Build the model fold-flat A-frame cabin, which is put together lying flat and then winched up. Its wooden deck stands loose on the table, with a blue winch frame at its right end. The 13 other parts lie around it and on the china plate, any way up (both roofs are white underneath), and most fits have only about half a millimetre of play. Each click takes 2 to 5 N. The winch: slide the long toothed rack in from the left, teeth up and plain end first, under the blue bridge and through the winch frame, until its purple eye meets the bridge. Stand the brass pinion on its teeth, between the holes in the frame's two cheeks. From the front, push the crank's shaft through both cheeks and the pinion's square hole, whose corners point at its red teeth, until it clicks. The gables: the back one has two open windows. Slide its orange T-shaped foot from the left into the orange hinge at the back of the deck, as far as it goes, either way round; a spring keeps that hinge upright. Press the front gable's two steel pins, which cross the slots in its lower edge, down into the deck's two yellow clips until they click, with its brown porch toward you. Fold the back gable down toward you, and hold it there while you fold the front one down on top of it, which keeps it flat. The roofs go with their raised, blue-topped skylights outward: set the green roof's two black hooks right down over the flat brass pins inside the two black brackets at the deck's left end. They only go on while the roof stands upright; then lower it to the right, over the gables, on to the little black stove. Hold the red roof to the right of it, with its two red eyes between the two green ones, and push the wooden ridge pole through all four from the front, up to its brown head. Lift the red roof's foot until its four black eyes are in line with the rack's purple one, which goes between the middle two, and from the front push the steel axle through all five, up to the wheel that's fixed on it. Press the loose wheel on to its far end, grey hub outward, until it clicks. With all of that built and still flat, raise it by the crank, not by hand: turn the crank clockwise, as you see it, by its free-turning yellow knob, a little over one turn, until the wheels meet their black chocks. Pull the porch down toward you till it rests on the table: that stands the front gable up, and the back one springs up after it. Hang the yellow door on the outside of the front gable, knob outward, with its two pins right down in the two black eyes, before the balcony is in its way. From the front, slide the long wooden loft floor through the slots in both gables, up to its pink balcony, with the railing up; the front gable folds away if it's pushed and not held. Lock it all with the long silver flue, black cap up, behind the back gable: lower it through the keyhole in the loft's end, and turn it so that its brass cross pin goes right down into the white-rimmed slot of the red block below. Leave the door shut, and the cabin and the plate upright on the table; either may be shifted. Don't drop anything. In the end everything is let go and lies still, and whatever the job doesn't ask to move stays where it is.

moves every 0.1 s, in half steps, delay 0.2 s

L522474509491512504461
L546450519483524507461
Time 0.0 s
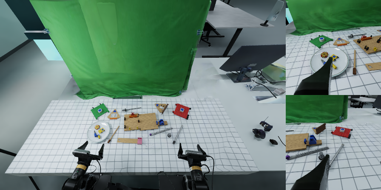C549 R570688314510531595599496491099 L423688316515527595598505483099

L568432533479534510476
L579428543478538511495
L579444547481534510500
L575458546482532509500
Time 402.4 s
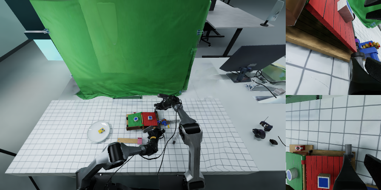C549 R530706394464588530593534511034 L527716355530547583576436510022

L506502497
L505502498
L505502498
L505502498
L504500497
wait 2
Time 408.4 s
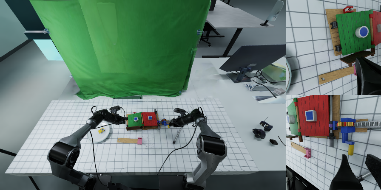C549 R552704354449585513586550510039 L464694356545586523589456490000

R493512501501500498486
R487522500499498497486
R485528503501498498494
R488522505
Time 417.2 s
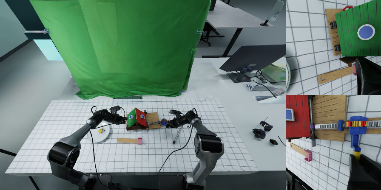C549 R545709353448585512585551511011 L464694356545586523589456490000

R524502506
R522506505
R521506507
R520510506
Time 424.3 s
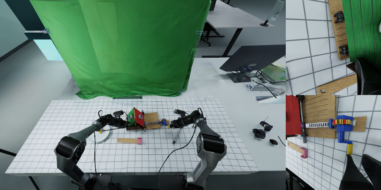C549 R552708353449585512586550511024 L467709354545587522589456491000

L507500477
L507504479
L507508481
L506512485
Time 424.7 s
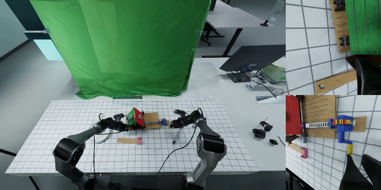C549 R552708353449585512586550511024 L468711349544587521590456491000

L506514488
L505518491
L503518495
L502514496
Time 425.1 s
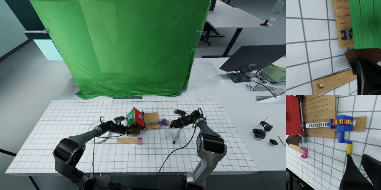C549 R552708353449585512586550511024 L469714346545587522589456491000

L501516498
L501516498
L501518498
L501514498
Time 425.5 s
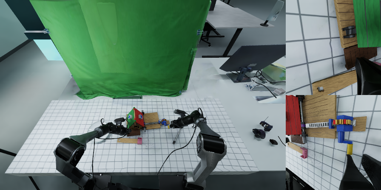C549 R552708353449585512586550511024 L470717346545586523589456490000

L501514498
L500514500
L500512500
L500508500
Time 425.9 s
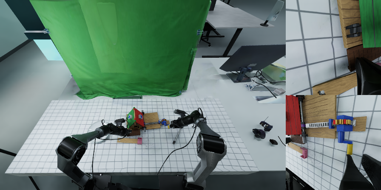C549 R552708353449585512586550511024 L470719345545586523589456490000

hold
hold
hold
hold
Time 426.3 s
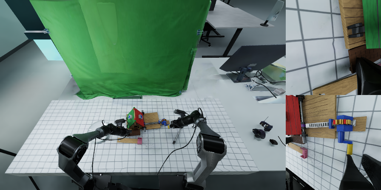C549 R552708353449585512586550511024 L470720346545586524589456490000

hold
L498476499
L496452498500500496500
L480446503496494498540
L468444510493490501540
L442462517487478507540
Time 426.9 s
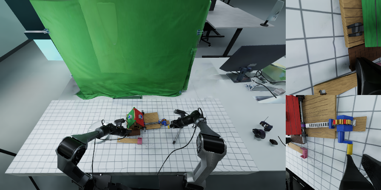C549 R552708353449585512586550511024 L469718345545586523589456491006

L421480518482470513540
L435488513486474511529
L431488512486474513513
L423488514487472516500
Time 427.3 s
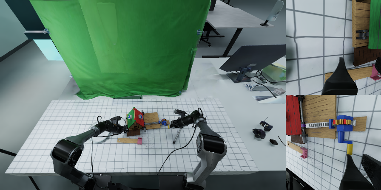C549 R552708353449585512586550511024 L461715347538590521592460504067

L435486512491474513500
L428484513493472514500
L421484513492470516500
L433484513493474514500
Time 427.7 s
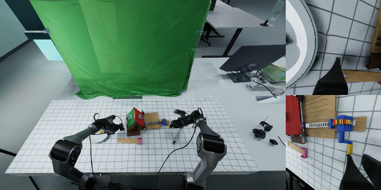C549 R552708353449585512586550511024 L450715348528594518593469520074

L425482511494470517500
L417482509494468520500
L428482508496472516500
L427480507498472517500
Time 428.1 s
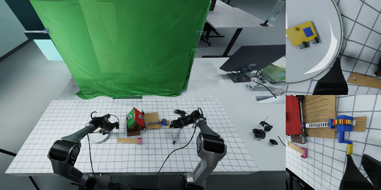C549 R552708353449585512586550511024 L439715350517597517591478535074

L427478505498472517500
L429476506499470515500
L448478505501480512500
L457480505502484510500
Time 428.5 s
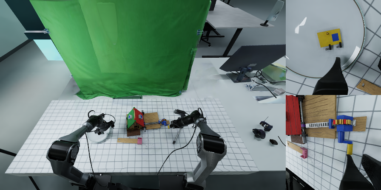C549 R552708353449585512586550511024 L429714350506599515586487549074

L460480504502484510500
L460478504502484510500
L462478503503486508500
L467478503503488508500
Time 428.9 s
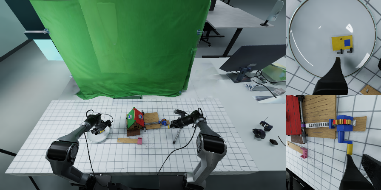C549 R552708353449585512586550511024 L423714350499599515582492556074

L469480504503488508500
L470480505503488506500
L471480503503488506500
L474480502502490505500
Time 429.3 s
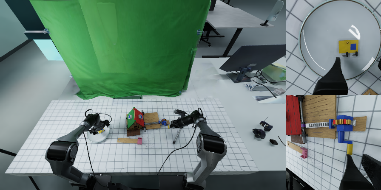C549 R552708353449585512586550511024 L419713350495599514579495561074

L479482502502492505500
L485482503503494504500
L487482504503496504500
L489484503
